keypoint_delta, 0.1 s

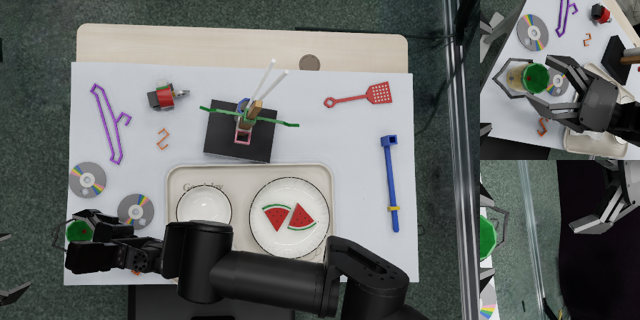R -260 782 -104, -83 54 13, 15 -1 99, 64. L -348 741 -144, 65 71 28, 40 0 -92, 86. Camera 867, 8 100 6, 100 -8 0

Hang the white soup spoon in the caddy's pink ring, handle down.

R517489497499500496500501505 L500500500502500496498500504
